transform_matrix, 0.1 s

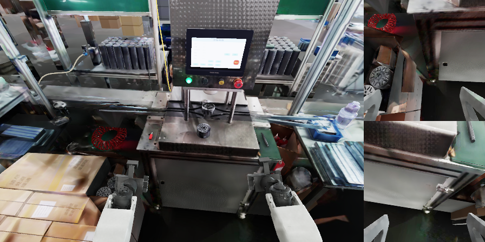R 593 -297 8, 78 -9 -62, 2 -99 16, 89. L 594 275 -4, 77 6 -63, -3 -99 -12, 89. Base. Camera 156 60 742, 74 -1 -67, -1 -100 0
right matrix: 0.628 0.023 0.778 0.593 0.142 -0.986 -0.085 -0.297 0.765 0.164 -0.623 0.008; gripper: 0.089
left matrix: 0.634 -0.031 0.772 0.594 -0.116 -0.992 0.055 0.275 0.764 -0.125 -0.633 -0.004; gripper: 0.089
base: 0.000 0.000 0.000

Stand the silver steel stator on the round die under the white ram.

right matrix: 0.628 0.023 0.778 0.594 0.142 -0.986 -0.085 -0.296 0.765 0.164 -0.623 0.011
left matrix: 0.619 -0.032 0.785 0.596 -0.117 -0.992 0.052 0.274 0.777 -0.125 -0.618 0.001
